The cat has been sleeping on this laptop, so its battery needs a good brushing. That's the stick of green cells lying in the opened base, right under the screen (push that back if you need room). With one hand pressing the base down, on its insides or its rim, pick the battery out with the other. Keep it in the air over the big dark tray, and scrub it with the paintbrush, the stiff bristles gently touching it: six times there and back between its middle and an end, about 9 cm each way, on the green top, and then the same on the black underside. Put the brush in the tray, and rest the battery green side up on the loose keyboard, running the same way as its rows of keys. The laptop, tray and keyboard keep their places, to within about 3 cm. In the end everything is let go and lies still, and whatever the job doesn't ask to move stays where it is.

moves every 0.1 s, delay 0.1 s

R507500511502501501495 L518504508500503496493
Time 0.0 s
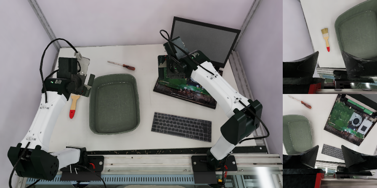C559 R526682384489580558599507509086 L418685373488575565594530482086

R514499522505503502495 L537509515500505493493
R521499532508504503492 L559514525500507488484
R523498538510504503495 L572515534501507485489
R520496540512503503492 L578512540503504481482
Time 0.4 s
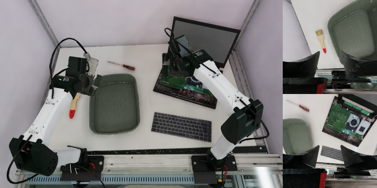C559 R532683390491579561600508504078 L432692376497579561593524472070

R517493542513501503495 L581506544504502480489
R517493543513501503492 L583500547505500478482
R518494544513501502495 L585497548505498477489
R519495544513501502492 L585499547504497477482
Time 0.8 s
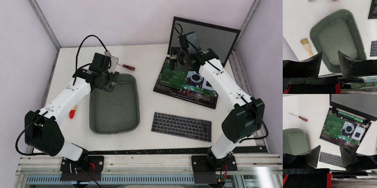C559 R539682400492573568599511501069 L455700385511581557594510467050

R518495543514500501495 L585500545502496478489
R518494544514500501492 L585501544500495478482
R519493544515499500495 L586501544499494478488
R519492545515499500492 L586502543498493478481
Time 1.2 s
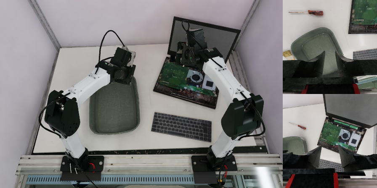C559 R546683411493566574599511499061 L480705397523581554595494469030

R520492545515499499495 L585503541497493479489
R520491544516499499492 L582503538496492480484
R520490544516499498495 L579503536494492481491
R520489544516499498492 L569506530493493484490
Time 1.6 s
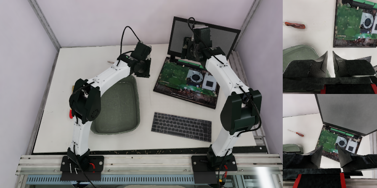C559 R553684421495559580599511499052 L506710409533579553594478474010

R521488545516499497495 L561511525492493486500
R521487545517499497492 L544527517493494490492
R521483546518499497495 L532540512493495493500
R521477547519499496492 L517547506495497496500
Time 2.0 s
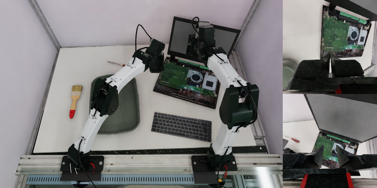C559 R559687430496554584600509499045 L521717416538578550593468480000

R521474548520499496495 L513542509498498496500
R522470549521498495492 L510527510502499495500
R522467549522498495495 L510516510504499495500
R522465549522498495493 L509511509504499495500
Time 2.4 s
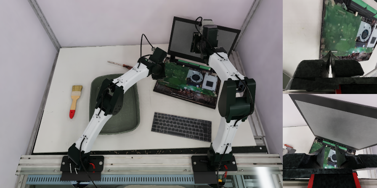C559 R567690442499546589600505499035 L523733416537581546593468483000

R521465548521499495495 L508509508503499495500
R518467546518499496495 L507510508503499496500
R516469544516499496500 L506514506502499497500
R513472542513500497500 L505514505501499497500
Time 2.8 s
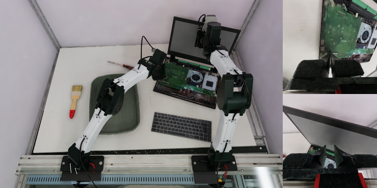C559 R573689453500537593600501499030 L524733417538579548592466482000

R512476540511500498500 L504514504
R512479538510500498500 L503514504
R513480536510501499500 L503514503
R511480527510501499500 L502514502
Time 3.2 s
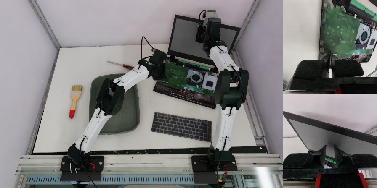C559 R575690463501535594600501499030 L524733417539578549592465482000

R509478518509501499500 L502514502
R507476512509500499500 L502514501
R506475510509500499500 L501514500
R506475510509500499500 L500514499
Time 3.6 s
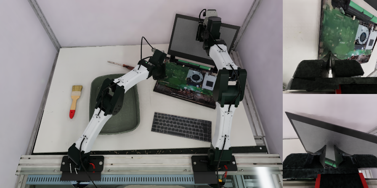C559 R576691465501535594600501499030 L525733418540577550591464482000

R507475510509500498500 L499514499
R506476510508500498500 L499514499
R504482507507500499500 L499514498
R501491503504500499500 L499514498
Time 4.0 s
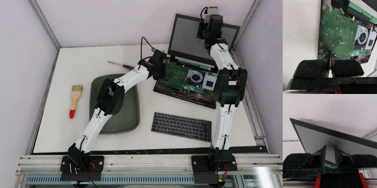C559 R578684467501528596600500499030 L525733418540577550591463482000

L499514498
R497505498 L499514498
R497507497 L499514498
R497507497497500501500 L499514498
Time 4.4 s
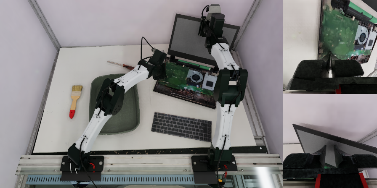C559 R578683468502525597600499498030 L525733418540577550591463482000

R497507497497500501500 L499514498
R497507497497500501500 L499514498
R499507497497500501500 L499514498
R500507497 L499514498
R500506498 L499514498
R499505498 L499514498
R499505498 L498514499
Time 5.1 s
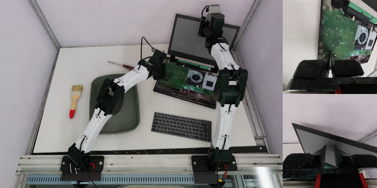C559 R578683468502526597600499498030 L525733418540577550591463482000

R496494486496496493500 L498514499
R492482474494492485500 L499514499
R488490461488485474500 L499514498
R484490454486479466500 L499514498
R481499455485472462500 L499514498
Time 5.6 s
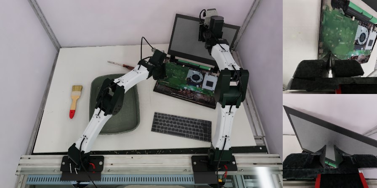C559 R578690459499541591598484508030 L525733418540577550591463482000

R481514458483468460500 L499514498
R484530462482464460500 L499514498
R489542462481463461500 L499514498
R490542462482460463500 L499514498
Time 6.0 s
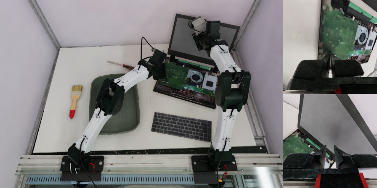C559 R574701447491561579581458541030 L525733418540577550591463482000

R490536464484457465500 L499514498
R489532472488458471500 L499514498
R489532478491460476500 L499514498
R491528490495471484500 L499514498
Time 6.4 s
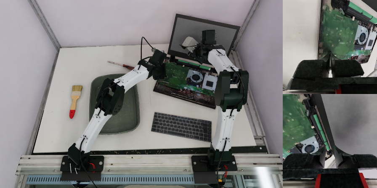C559 R573716437486578561546450574030 L525733418540576550591463482000

R493525500499481491500 L498514499
R493514506501489496500 L498514499
R493510507501493498500 L499514498
R494506506501495500500 L499514498
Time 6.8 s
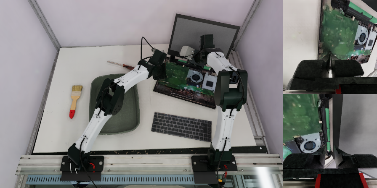C559 R573721435484581557532450580030 L525733418540576550591463482000

R494502506502495500500 L499514498
R493501506502496500500 L498514499
R494501506502496501500 L499514498
R494501505502497501500 L499514498
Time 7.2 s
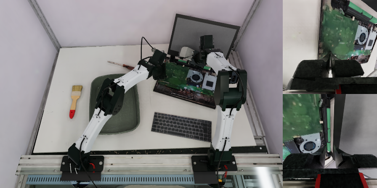C559 R573721436483581557530449581030 L525733418540576550591463482000

R495501504 L499514498
R497499503 L499514498
R498499502 L499514498
R498499501 L499514498
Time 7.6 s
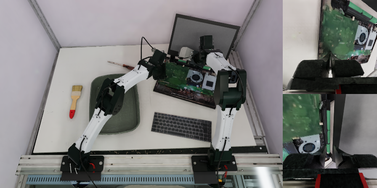C559 R572722437482580557529449581030 L525733418540576550591463482000

L498514499
L498514499
L499514498
L499514498
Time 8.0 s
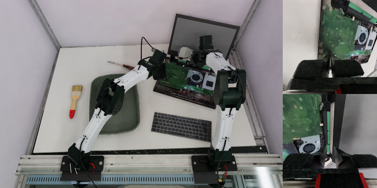C559 R571722437481580557529449581030 L525733418540576550591463482000

L499514498
R501505503 L498514499
R501511506 L499514498
R501516509 L499514498
R501518510 L499514498
R502513511 L499514498
R502507512 L499514498
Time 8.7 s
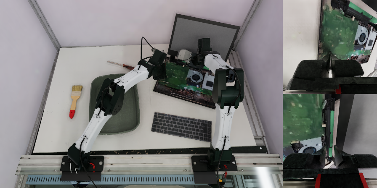C559 R571729437481581555529451582030 L525733418540576550591463482000

R502502512503500500500 L499514498
R502499511504500500500 L499514498
R502497510503500500500 L499514498
R502497508 L498514498
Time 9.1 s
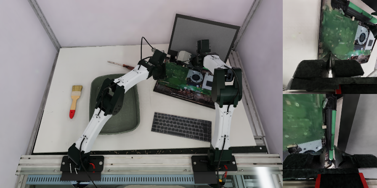C559 R571732439481581555529451582030 L525733418540576550591463482000

R502497506 L498514498
R503497506 L498514498
R502497506 L499514498
R502497505 L499514498
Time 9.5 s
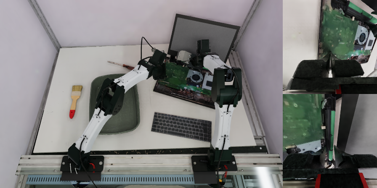C559 R571732440481581556529450582030 L525733418540576550591463482000

R502497503 L499514498
R502496501 L499514498
R502496501 L498514498
R501496501 L498514498
R501496501 L499514498
R500496501 L499514498
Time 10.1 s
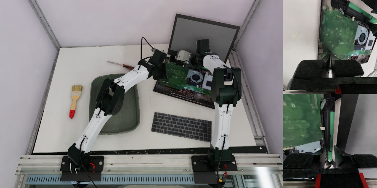C559 R571732440481580556528449581030 L525733418541576550591463482000

R500497500 L499514498
R500497500 L498514498
R500498499 L498514498
R500498499 L499514498
L499514498
L499514498
L499514498
L499514498
L499514498
L498514498
L499514498
R502504500 L499514498
R504509502500501500500 L499514498
R504511502 L498514498
R504512503 L498514498
R504512503 L499514498
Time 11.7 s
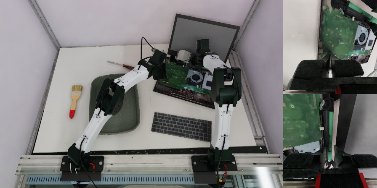C559 R571732441481580557528449581030 L525733418541576550591463482000

R504512502 L499514498
R504512501 L499514498
R504512500 L499514498
R503513499499501500470 L499514498
R503513498498501500470 L499514498
